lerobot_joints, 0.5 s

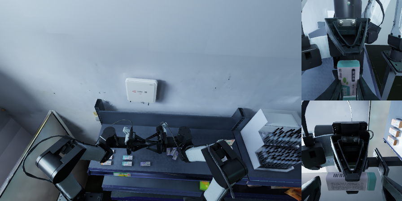R joints 27 99 32 65 -70 89, 238 -14 169, -12 99 -1, -1 -1 -100, 77. L joints -31 97 29 66 58 0, 238 2 168, 2 -100 -2, -100 -2 2, 20. Camera -110 -20 887, 67 1 -75, 4 -100 3
{"right_j1.pos": 26.6, "right_j2.pos": 99.4, "right_j3.pos": 32.5, "right_j4.pos": 65.4, "right_j5.pos": -70.2, "right_j6.pos": 89.4, "right_grip.pos": 78, "left_j1.pos": -30.6, "left_j2.pos": 96.7, "left_j3.pos": 29.0, "left_j4.pos": 66.2, "left_j5.pos": 58.1, "left_j6.pos": 0.2, "left_grip.pos": 20}

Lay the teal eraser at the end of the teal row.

{"right_j1.pos": 13.9, "right_j2.pos": 87.4, "right_j3.pos": 55.4, "right_j4.pos": -12.7, "right_j5.pos": -68.9, "right_j6.pos": 40.4, "right_grip.pos": 79, "left_j1.pos": -21.1, "left_j2.pos": 83.5, "left_j3.pos": 41.7, "left_j4.pos": 5.2, "left_j5.pos": 60.4, "left_j6.pos": 32.9, "left_grip.pos": 7}
